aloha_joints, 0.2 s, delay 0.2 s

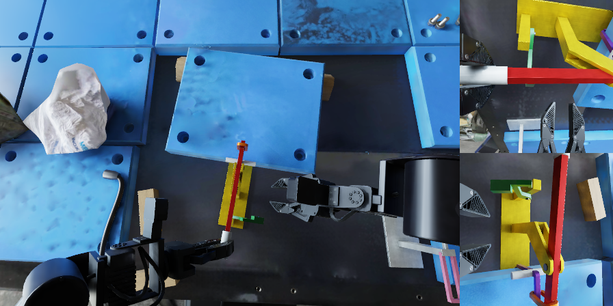R joints -50 -61 105 -123 -32 28 3, 206 -83 128, 8 53 -84, 99 -13 2, 36. L joints 48 29 -4 -131 65 56 4, 77 48 157, 12 -70 -70, -3 -71 70, 24. Camera 161 19 764, 24 4 -97, 4 -100 -4
[0.838, 0.501, -0.065, -2.290, 1.129, 0.972, 0.072, 0.23, -0.877, -1.061, 1.840, -2.149, -0.558, 0.493, 0.051, 0.35]

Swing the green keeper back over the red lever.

[0.873, 0.520, -0.174, -2.161, 0.860, 0.681, -0.163, 0.00, -0.678, -1.147, 1.899, -2.031, -0.379, 0.049, -0.013, 0.35]
